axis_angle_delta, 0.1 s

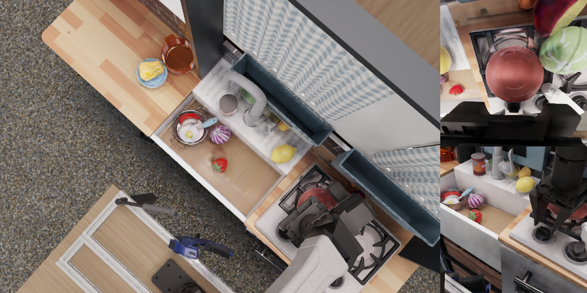R 271 -68 43, 0 -1 -100, -14 -99 1, 41. Camera 267 143 879, 6 6 -100, 67 -74 0

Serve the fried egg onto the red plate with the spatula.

position: 0.2 3.3 2.8; rotation: -0.13 -0.96 -0.26 5.3
